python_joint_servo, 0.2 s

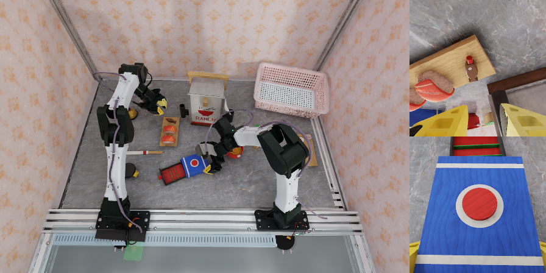R joints 34 113 60 -20 -48 -69, 240 2 27, -26 72 -64, 94 33 0, 78. L joints 0 145 139 -85 31 -68, 475 188 91, -6 -51 -86, 91 -38 16, 26. Camera -165 -1 939, 50 -1 -86, 0 -100 1
right.servo_j([0.586, 1.969, 1.041, -0.352, -0.835, -1.198])
right.gripper.move(0.078)
left.servo_j([0.004, 2.524, 2.425, -1.491, 0.547, -1.191])
left.gripper.move(0.026)

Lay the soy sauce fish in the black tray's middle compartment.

right.gripper.move(0.069)
left.servo_j([-0.015, 2.589, 2.458, -1.511, 0.517, -1.215])
left.gripper.move(0.027)
